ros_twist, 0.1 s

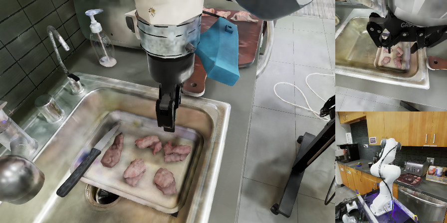R 412 580 75, 0 4 -100, 39 -92 -4, 72. Camera 252 797 422, 39 -49 -78, -83 -56 -7

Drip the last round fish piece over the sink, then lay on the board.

twist: {linear: {x: -0.014, y: 0.072, z: -0.077}, angular: {x: 0.00, y: 0.03, z: -0.04}}
gripper: {position: 0.071}
